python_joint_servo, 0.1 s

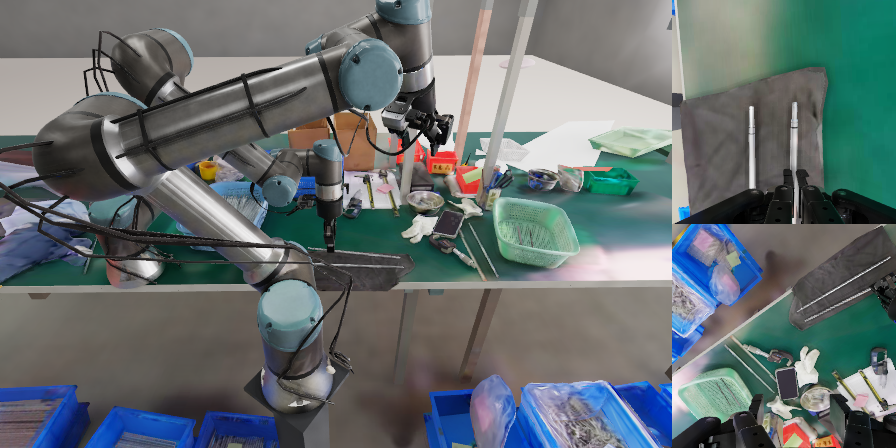R joints 45 -127 111 -95 -70 -41, 375 -364 414, 48 1 -88, 0 100 1, 60. L joints 31 -68 109 -133 -96 -1, 377 -123 38, -7 -8 -99, 85 52 -10, 5. Camera -325 -636 706, 68 48 -56, 57 -82 0
right.servo_j([0.781, -2.208, 1.935, -1.657, -1.216, -0.722])
right.gripper.move(0.060)
left.servo_j([0.535, -1.184, 1.907, -2.320, -1.674, -0.012])
left.gripper.move(0.005)

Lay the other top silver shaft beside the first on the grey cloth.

left.servo_j([0.530, -1.179, 1.904, -2.328, -1.678, -0.028])
left.gripper.move(0.000)
